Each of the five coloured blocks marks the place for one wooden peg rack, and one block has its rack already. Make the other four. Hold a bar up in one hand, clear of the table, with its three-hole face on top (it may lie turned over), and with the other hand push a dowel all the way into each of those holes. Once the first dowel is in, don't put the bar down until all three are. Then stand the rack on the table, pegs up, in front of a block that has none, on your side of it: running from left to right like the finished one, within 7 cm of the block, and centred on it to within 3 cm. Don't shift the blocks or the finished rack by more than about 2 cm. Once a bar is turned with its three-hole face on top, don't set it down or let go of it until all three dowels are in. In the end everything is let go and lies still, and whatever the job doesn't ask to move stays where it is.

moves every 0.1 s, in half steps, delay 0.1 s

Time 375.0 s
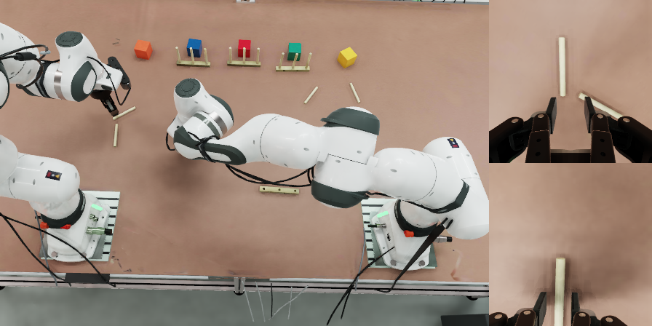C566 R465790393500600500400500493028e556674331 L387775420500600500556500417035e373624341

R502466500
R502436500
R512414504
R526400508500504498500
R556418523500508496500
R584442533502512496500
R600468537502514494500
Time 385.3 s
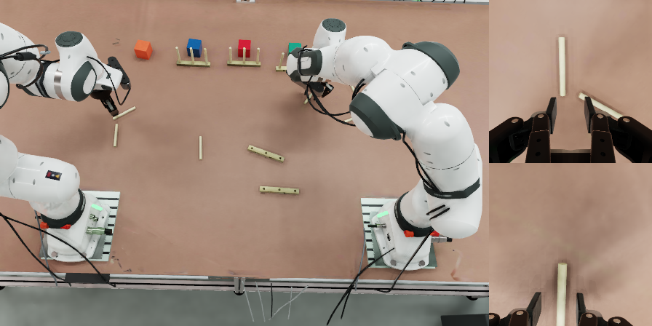C566 R567788449500600500418500558038e580649356 L387775419500600500556500417035e373624341

R502514514
R498512512
R496508506
R494502502
R494498498
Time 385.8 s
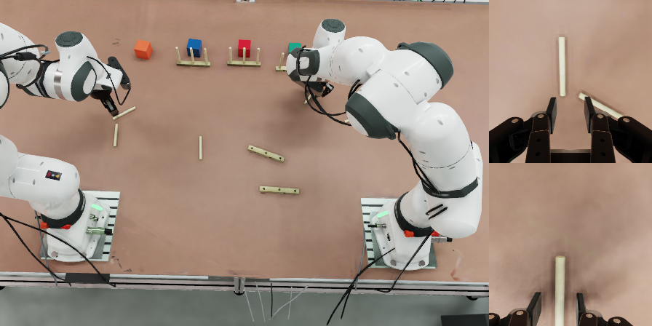C566 R568790451501600500419500559038e579651358 L387775419500600500556500417035e373624341

R496496496
R496494496
R496496494
R496496494
R496496494
R496496494
R498496494
R498496494
R498496494
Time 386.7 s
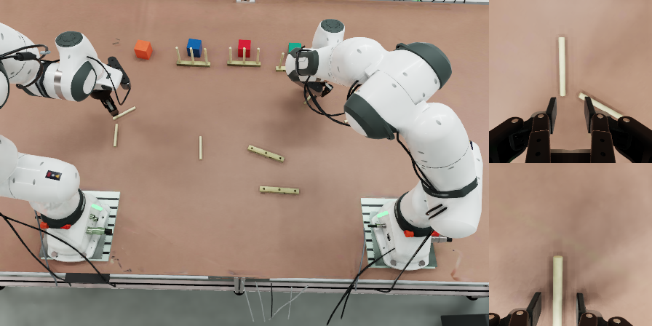C566 R567791451501600500419500559038e578652358 L387775419500600500556500417035e373624341

R498496494
R498496494
R498496494
R498496496
R498494496
R498494498
R498494498
R500494498
R500494498
R500494498
R500494498
R500494498
R500494498
R500494498
R500496498
R500496498
R502496498
R502498498
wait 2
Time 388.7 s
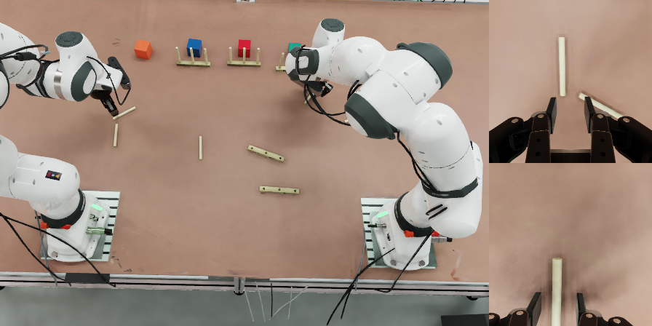C566 R567790451500600500419500559038e579651358 L387775419500600500556500417035e373624341

R502498498500502500462
R502498498500502500462
R502498498500500500464
R502498498500500500479
R502500498500500500493
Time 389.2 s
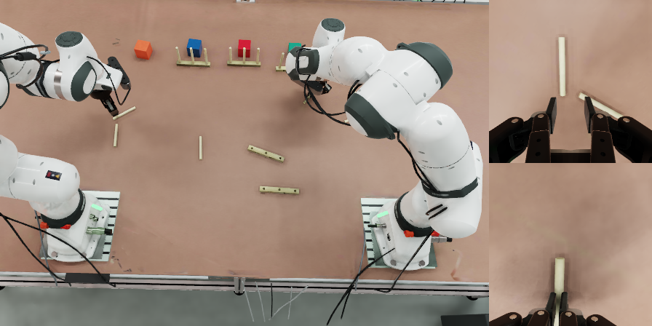C566 R567790451500600500419500559008e579651358 L387775419500600500556500417035e373624341

R502500498500500500493
R502500498500500500493
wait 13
R500452496
R498406496
R476386486500494500492
R454384474498490500492
R432418459498486500492
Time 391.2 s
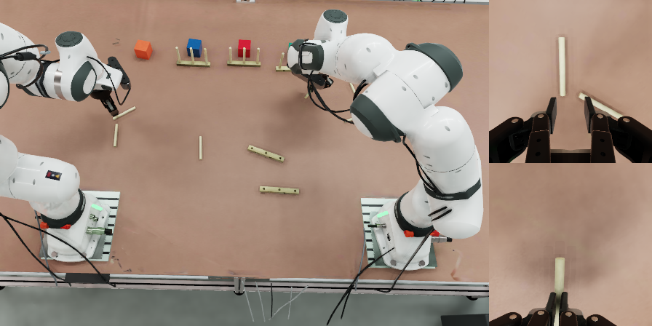C566 R566780451499600500418499557008e581647354 L387775419500600500556500417035e373624341

R422452453500484498492
R422480455502482494492
R424494459502480492492
R424500463504480490492
R420500467504480492492
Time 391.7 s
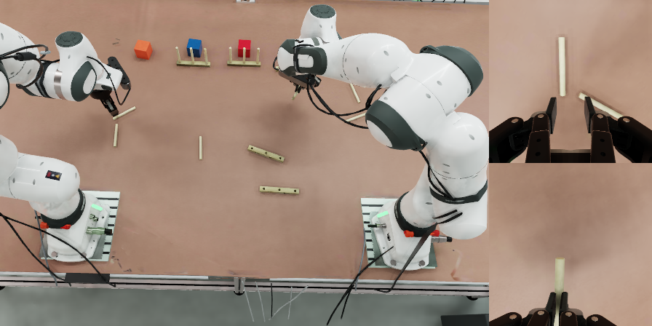C566 R550771441497600498411498546008e585641347 L387775419500600500556500417035e373624341

R436498483504486492492
R430494489504486494492
R426494491506484494492
R416494485506480494492
R430498491504484492492
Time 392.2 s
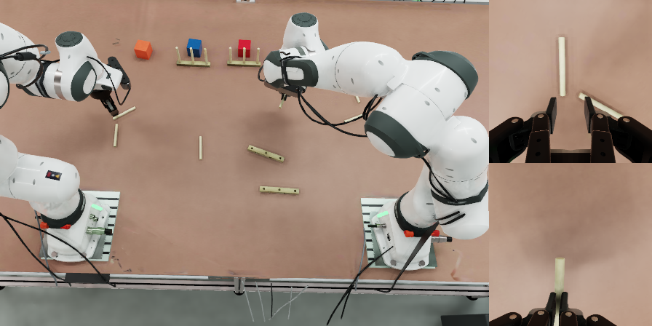C566 R537771434497600498406498535008e583642343 L387775419500600500556500417035e373624341

R428500487504482492492
R424502489506482490492
R416504487506480490492
R430508495506482490492
R426510495506482490492
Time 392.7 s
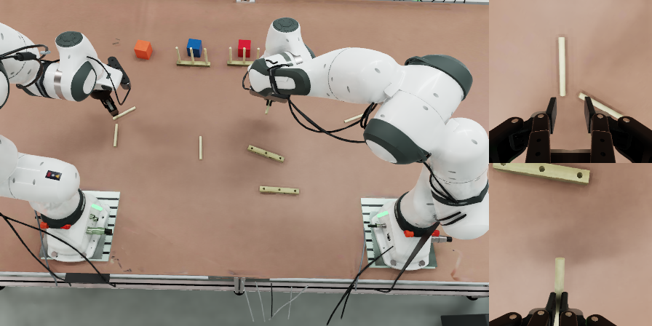C566 R524769426496600497403497524008e581642341 L387775419500600500556500417035e373624341

R424512495508480490492
R416512489508478490492
R430512495508482490492
R426514493508480490492
R422514493508478490492
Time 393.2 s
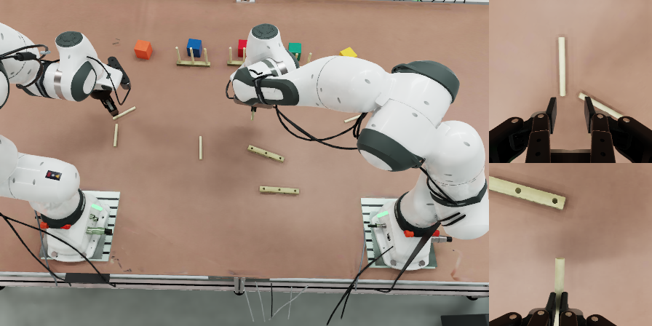C566 R510769420496600497401497513008e577645339 L387775419500600500556500417035e373624341

R412514487506476492492
R426514495506480492492
R424516493506480492492e452550496
R422518493508478490492e450554498
R410518485508476492492
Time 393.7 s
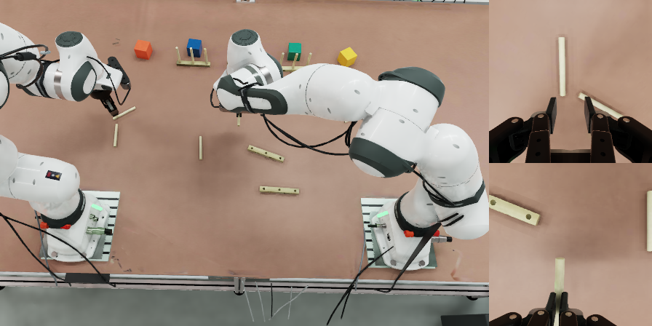C566 R498768414497600497400497500008e573649338 L387775419500600500556500417035e373624341

R422520491508482492492
R420528489506482492492
R420534489506480492492
R424534491506480492492
R432556497506484492492
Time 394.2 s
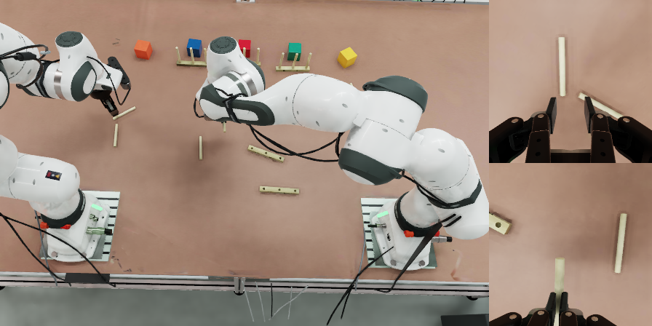C566 R484769408497600497401497488008e568654336 L387775419500600500556500417035e373624341

R444574503506486492492
R462570512506490494492
R476576518504494494492
R482572522504498496492
R482568522
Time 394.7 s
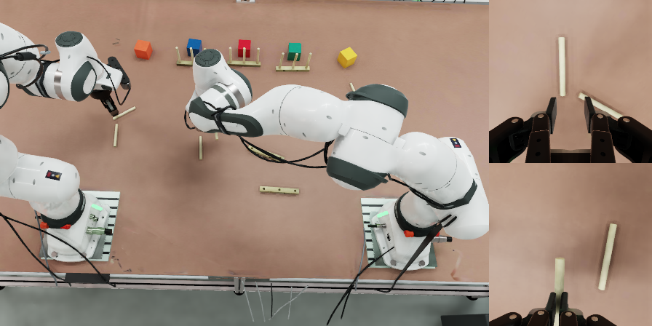C566 R478776405500600498402500482008e564661336 L387775419500600500556500417035e373624341

R480562520
R480558518
R478552516
R478548514
R478546514
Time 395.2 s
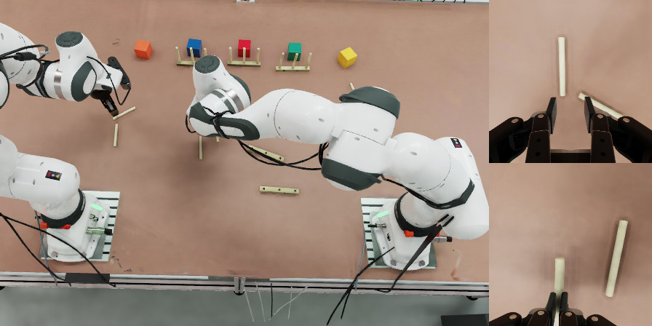C566 R478782406501600499402501481008e562665337 L387775419500600500556500417035e373624341

R478544514
R478542514e488530526
R480542514e490530526
R480540514
R484536518
